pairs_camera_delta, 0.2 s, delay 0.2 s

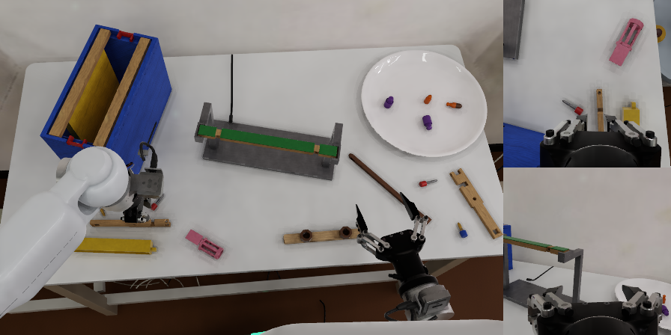R 249 64 943, -23 -80 56, 96 -27 1, 90. L -227 98 1056, 6 33 94, -5 94 -33, 26. Camera 1081, 0 -40 -91

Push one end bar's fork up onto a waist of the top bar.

L: position x=-13 y=+6 z=+4 rotation rx=-3.9 ry=-2.6 rz=-1.0 grip=-1
